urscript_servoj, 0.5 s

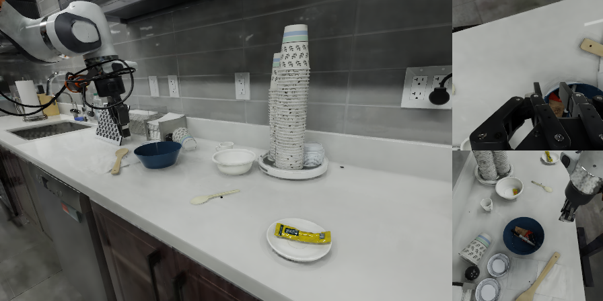R joints -3 -4 18 -131 -6 131 34, 510 122 167, 8 -5 -100, 25 97 -3, 31. Camera 136 -576 337, 74 59 -32, 61 -79 -5
servoj([-0.0473, -0.0652, 0.3095, -2.2826, -0.0988, 2.2913, 0.5961])
rq_move(165)

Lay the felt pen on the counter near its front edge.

servoj([-0.0345, 0.2315, 0.3051, -1.9730, -0.1698, 2.2188, 0.7636])
rq_move(167)
